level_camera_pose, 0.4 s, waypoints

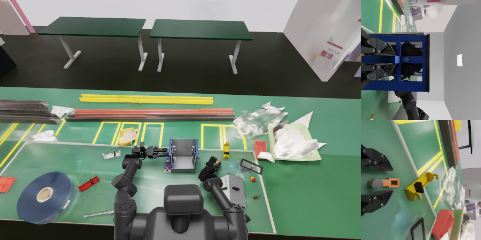R 316 1298 633, 54 52 66, 78 -1 -62, 46. L -85 1132 632, 100 -5 0, 0 0 -100, 18. Camera 1324, 1 77 64, 100 -1 0
R579825408554552566578499438046 L479783408600495500500500400018

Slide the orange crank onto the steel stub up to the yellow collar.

R581826411554552566578499437046 L479785407600497500500498400003
